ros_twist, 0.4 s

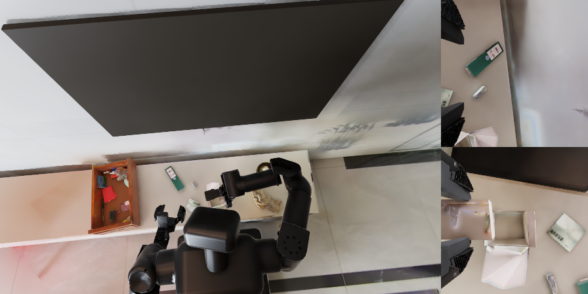R 290 -58 145, -2 10 -99, 99 17 -1, 54. L 270 233 230, 81 -12 -57, -16 -99 -2, 82. Camera 50 -22 1456, 40 -3 -92, -10 -100 -1

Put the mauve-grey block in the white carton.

right_twist: {linear: {x: 0.006, y: 0.068, z: -0.004}, angular: {x: -0.02, y: -0.01, z: 0.01}}
right_gripper: {position: 0.043}
left_twist: {linear: {x: 0.000, y: 0.000, z: 0.000}, angular: {x: 0.00, y: 0.00, z: 0.00}}
left_gripper: {position: 0.082}
